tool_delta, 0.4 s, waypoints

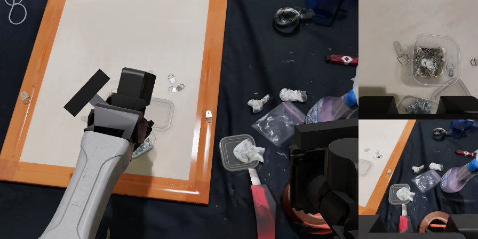R 200 673 202, -9 70 71, 99 -1 13, 28. L -93 802 331, -23 87 44, 66 -19 73, 16. Camera 836, 0 91 42, 100 0 0

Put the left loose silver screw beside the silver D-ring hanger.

R500501500499500500501 L500500500501499500490
